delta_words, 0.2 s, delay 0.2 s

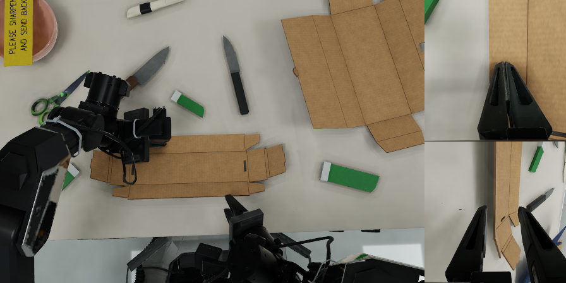R 32 830 35, -40 61 68, 0 -75 67, 26. L -106 894 169, 58 81 2, 3 0 -100, 0. Camera 909, 0 98 19, 100 0 0

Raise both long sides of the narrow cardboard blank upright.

R right 2 down 27 away 26 tipaway 0 close 1 L left 1 down 3 near 2 tipnear 1
